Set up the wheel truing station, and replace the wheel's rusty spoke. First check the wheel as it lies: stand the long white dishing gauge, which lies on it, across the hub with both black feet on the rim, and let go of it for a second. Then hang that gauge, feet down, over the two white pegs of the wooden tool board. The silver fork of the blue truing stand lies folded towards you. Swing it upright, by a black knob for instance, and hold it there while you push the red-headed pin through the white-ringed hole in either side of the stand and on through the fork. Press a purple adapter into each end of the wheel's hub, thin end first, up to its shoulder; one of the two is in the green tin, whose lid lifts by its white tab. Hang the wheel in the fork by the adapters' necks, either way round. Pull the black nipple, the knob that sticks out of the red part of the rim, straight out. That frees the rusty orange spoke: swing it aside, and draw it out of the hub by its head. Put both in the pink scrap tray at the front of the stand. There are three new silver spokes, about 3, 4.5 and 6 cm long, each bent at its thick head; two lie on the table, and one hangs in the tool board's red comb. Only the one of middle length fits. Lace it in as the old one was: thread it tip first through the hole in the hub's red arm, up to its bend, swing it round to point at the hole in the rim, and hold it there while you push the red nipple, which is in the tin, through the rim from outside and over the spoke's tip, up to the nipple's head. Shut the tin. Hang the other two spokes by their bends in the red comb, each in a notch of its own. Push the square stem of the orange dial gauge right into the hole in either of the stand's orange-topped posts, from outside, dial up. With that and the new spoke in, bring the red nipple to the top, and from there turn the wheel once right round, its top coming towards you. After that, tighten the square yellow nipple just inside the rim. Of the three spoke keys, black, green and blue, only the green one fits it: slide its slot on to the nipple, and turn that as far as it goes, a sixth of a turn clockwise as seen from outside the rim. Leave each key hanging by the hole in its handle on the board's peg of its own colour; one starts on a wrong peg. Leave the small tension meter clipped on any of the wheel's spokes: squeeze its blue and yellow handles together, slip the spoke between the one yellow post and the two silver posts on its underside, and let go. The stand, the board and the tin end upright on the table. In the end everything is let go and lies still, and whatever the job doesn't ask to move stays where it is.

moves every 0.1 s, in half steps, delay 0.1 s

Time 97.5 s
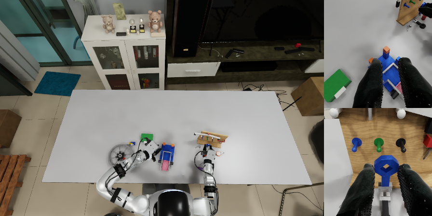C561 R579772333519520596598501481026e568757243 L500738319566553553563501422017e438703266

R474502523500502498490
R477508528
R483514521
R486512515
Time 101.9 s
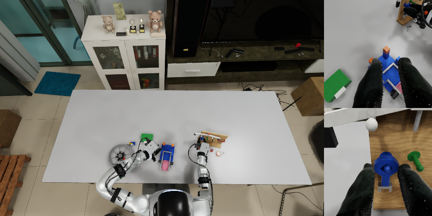C561 R571773345519519596598504480026e563758255 L500738319566553553563501422017e438703266

R504504509
R501502504
R500500500500500500514
R500500500500500500512
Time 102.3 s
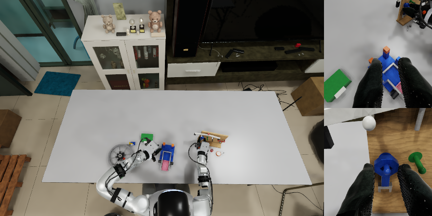C561 R572774346519519596598505480026e563758256 L500738319566553553563501422017e438703266

R500500500500500500510
hold
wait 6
R494496474
R489490446
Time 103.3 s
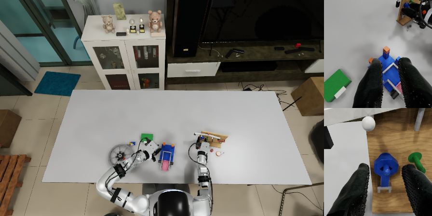C561 R572774346519519596598505480036e563758255 L500738319566553553563501422017e438703266

R498494428496492499496
R505496430496484499500
R516506430492482498500
R528510437492480500493
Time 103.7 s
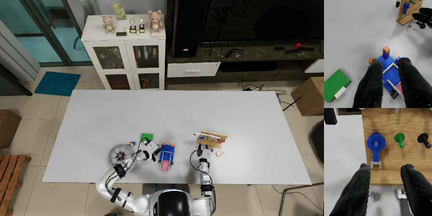C561 R573775333515522596599502484033e566758244 L500738319566553553563501422017e438703266

R542514442492476500493
R548516449492476500500
R538508466496486501500
R538510484494490501494
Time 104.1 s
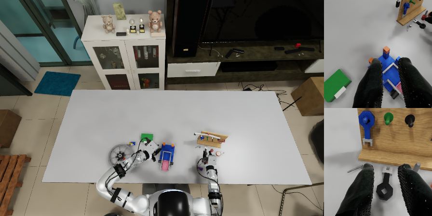C561 R579778323501528596600500499027e572753235 L500738319566553553563501422017e438703266

R543510493494492501494
R550514495492492498500
R544512495494494501500
R538510496496496501500
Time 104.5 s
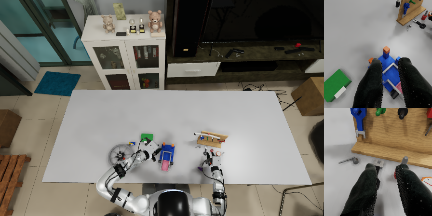C561 R584780322494532595600500506021e576751235 L500738319566553553563501422017e438703266

R534508495498498502500
R532504495498498500500
R532502495498498500500
R530502496
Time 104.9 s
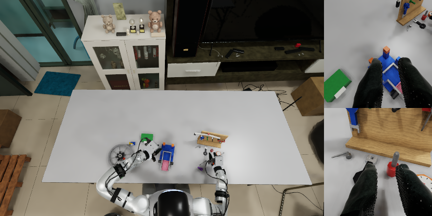C561 R587782322490534594599500510021e577750238 L500738319566553553563501422017e438703266

R530504496498500500500
R526502495
R521498497
R515496495
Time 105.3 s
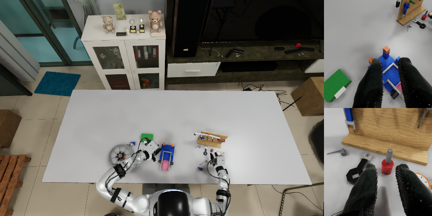C561 R589783322488535593599500513021e578749239 L500738319566553553563501422017e438703266

R515496497
R515496497
R515496497
R511496496
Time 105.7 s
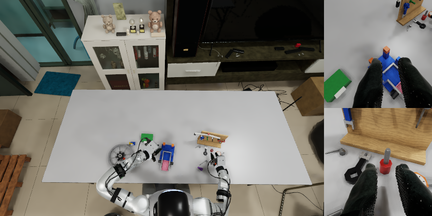C561 R590782322489535593599500512021e578749239 L500738319566553553563501422017e438703266

R507498497
hold
hold
hold
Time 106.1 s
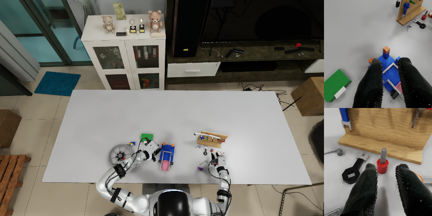C561 R591782322490535593599500511021e579749239 L500738319566553553563501422017e438703266

R499504514
R497508524
R494514527
R493516513
R492516510
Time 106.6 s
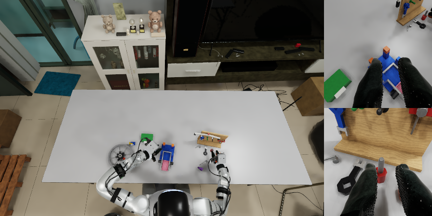C561 R592782326490533594599500510021e578750243 L500738319566553553563501422017e438703266

R491514512
R490514516
R492514510
R492514510
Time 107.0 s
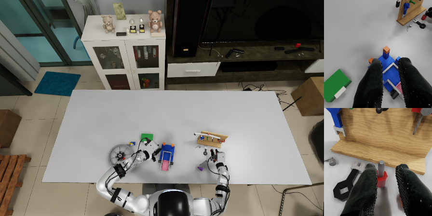C561 R592783328491534594600500510021e578750245 L500738319566553553563501422017e438703266

R489512512
R489512512
R490510506498496500478
R491510502498496500478
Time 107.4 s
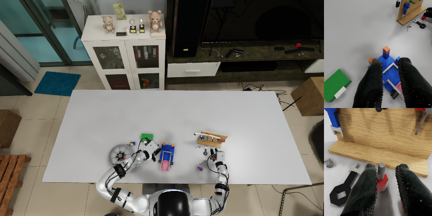C561 R591784330491534594600500510015e577750248 L500738319566553553563501422017e438703266

R489506502498498500491
R489506502498498500493
R489506502498498500493
R490506500498498500493
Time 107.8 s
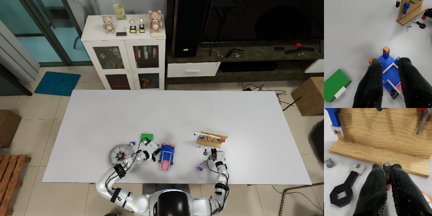C561 R591784330490534594599500510008e577750248 L500738319566553553563501422017e438703266

R492506500
R494506501
R496506499
R498506498
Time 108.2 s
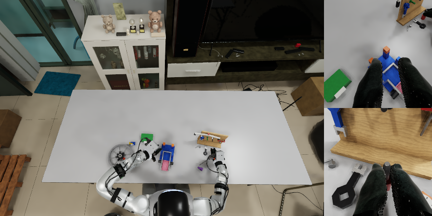C561 R590784331489534593599500511008e577751248 L500738319566553553563501422017e438703266

R498506498
R498504498
R498504498
R500504498
R500504498
R500504498
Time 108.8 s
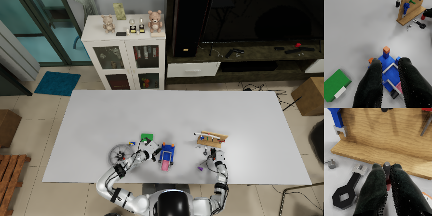C561 R590784331490534594599500511008e577751248 L500738319566553553563501422017e437703266

R500504498
R500504498
R500504498
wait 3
R500490498500488500493 L499518477509502496500
R498476498500478500493 L496536454519504490500
R498470498500474500493 L500540443523508489500
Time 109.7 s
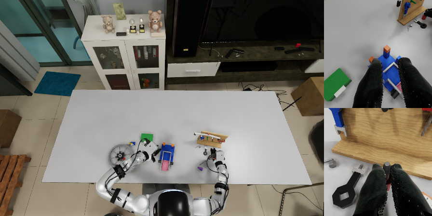C561 R590784330486535593599500514008e577750248 L499741318566551555563501423017e437704265

R475454501501482506493 L513538458530512486508
R452436504503488515493 L518542473534512485508
R449430509507490514493 L516536485529510488505
R444430514511492517493 L519530506529508488505
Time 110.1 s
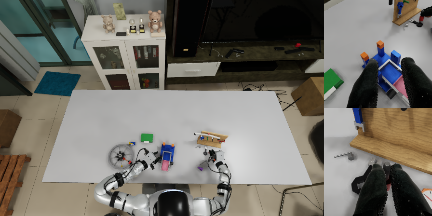C561 R585782327475540588597507525008e580748246 L499750311572538559561507421025e434711260

R436438510510494519493 L521534525527508488505
R426440508508492520493 L522544530525508487500
R423442507507492522493 L510526521518504494500
R421442505507492522493 L502510509511502498500
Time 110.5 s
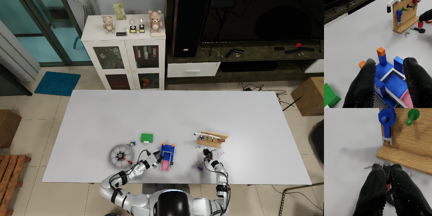C561 R574777327467538586594517528008e580748243 L503756315577523560558515420029e436720264

R421446503507492522493
R421444503505492522493 L501502496
R420446503505492524493 L503502495
R420448503505492524493 L504502493
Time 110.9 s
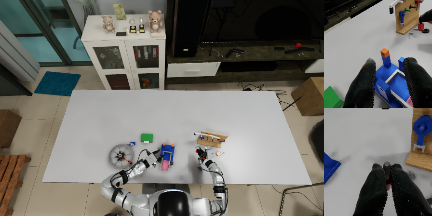C561 R560773326460536584591529531008e578749243 L503757316577521561558518421029e437722265

R418446502505492524493 L503502495
R418446502505492524493 L503500495
R418448500505490524493
R418450498505490524493
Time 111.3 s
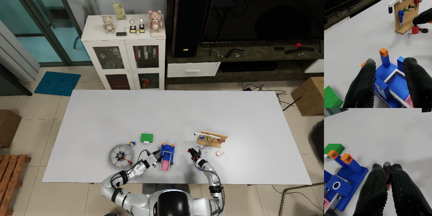C561 R547768325452532582585541533008e575752244 L503757315577521560558517420029e437722265

R416450498503490525493
R419450496503492525493
R417450496503492525493
R419452494503492523493
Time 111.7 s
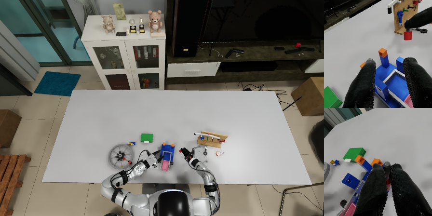C561 R533764325445528578577552536008e570755247 L503757315577521560558517420029e437722265

R423452495503492523493
R447460498504494517493
R455464498505494515493
R459466499505496513493
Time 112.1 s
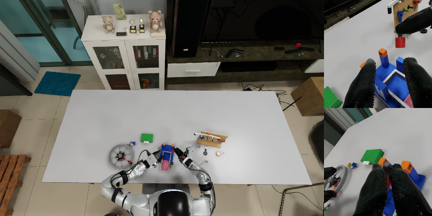C561 R522760324440524576571560537008e565758249 L503757315577521560558517420029e437722265

R459464499505496515493
R465464500507496514493
R469466499507496514493
R473468500506498512493
